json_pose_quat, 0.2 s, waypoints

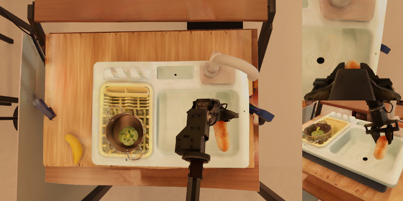R 351 -97 84, 1 -36 -93, 5 -93 36, 28. Camera 348 4 769, 6 9 -99, 2 -100 -8
{"arm": {"position": [0.351, -0.097, 0.084], "rotation": [0.185, 0.982, 0.024, 0.002], "gripper": 0.028}}

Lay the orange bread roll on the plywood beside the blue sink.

{"arm": {"position": [0.351, -0.096, 0.087], "rotation": [0.180, 0.983, 0.030, 0.012], "gripper": 0.019}}
